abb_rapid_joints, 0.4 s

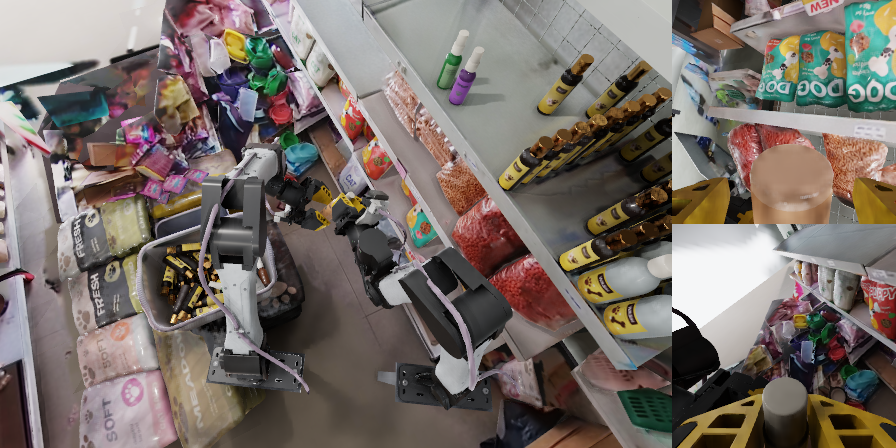R joints 39 112 34 73 16 33, 390 43 -186, 92 37 -9, 27 -80 -53, 19. L joints 3 132 94 -70 56 -80, 379 89 -252, -14 -83 -54, 98 -5 -18, 59. Camera 17 46 524, 39 2 -92, 9 -100 2
T_ROB_R: MoveAbsJ [38.8,112.0,34.0,72.6,16.5,33.2], vmax, fine, tool0;
T_ROB_R: g_MoveTo 19.4;
T_ROB_L: MoveAbsJ [2.7,132.4,93.6,-69.9,55.8,-79.9], vmax, fine, tool0;
T_ROB_L: g_MoveTo 59.3;

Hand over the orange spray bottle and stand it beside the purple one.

T_ROB_R: MoveAbsJ [38.5,110.2,33.7,71.7,16.3,33.0], vmax, fine, tool0;
T_ROB_R: g_MoveTo 0.0;
T_ROB_L: MoveAbsJ [3.7,132.7,94.8,-72.0,55.5,-78.6], vmax, fine, tool0;
T_ROB_L: g_MoveTo 60.2;
